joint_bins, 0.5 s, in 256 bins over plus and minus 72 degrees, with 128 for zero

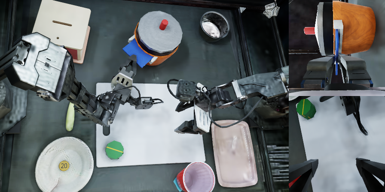R joints 9 -5 37 5 29 25, -77 -84 93, -13 46 -88, 92 -27 -27, 67. L joints -12 32 34 -76 -82 114, 127 46 93, 87 -49 -5, -5 2 -100, 4. Camera -249 213 854, 30 -24 -92, -7 -97 23

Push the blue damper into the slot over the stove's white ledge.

128 128 128 128 128 128 255 129 128 128 129 128 128 0
